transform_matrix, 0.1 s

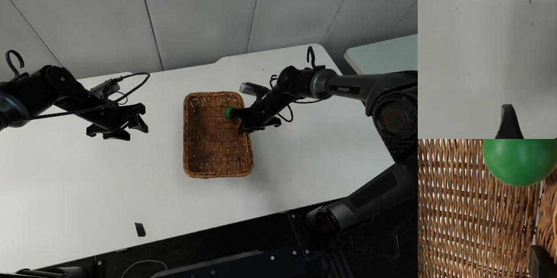R 300 -190 115, 6 39 -92, -14 -91 -40, 13. L 316 120 192, 1 -40 -92, -4 -92 40, 53. Camera -6 -12 683, 46 -10 -88, -21 -98 0
right matrix: 0.988 -0.143 0.061 0.300 -0.155 -0.907 0.391 -0.190 0.000 -0.396 -0.918 0.115; gripper: 0.013
left matrix: 0.999 -0.042 0.012 0.316 -0.034 -0.916 -0.400 0.120 0.028 0.399 -0.917 0.192; gripper: 0.053

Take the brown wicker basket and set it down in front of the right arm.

right matrix: 0.964 -0.243 0.104 0.306 -0.264 -0.886 0.382 -0.251 -0.001 -0.396 -0.918 0.107; gripper: 0.000
left matrix: 0.998 -0.057 -0.020 0.307 -0.061 -0.917 -0.394 0.157 0.004 0.395 -0.919 0.194; gripper: 0.054
